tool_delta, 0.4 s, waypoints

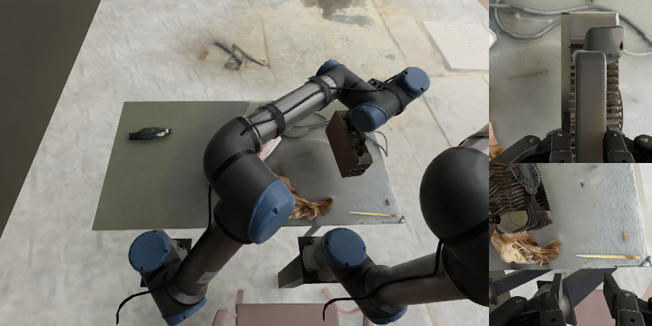R 659 695 366, -56 82 12, 80 57 -18, 41. L 410 745 555, -5 97 24, 99 1 14, 24. Camera 993, 2 87 49, 100 -2 0

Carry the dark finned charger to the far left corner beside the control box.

R500500500500500500499 L574344512507501467477
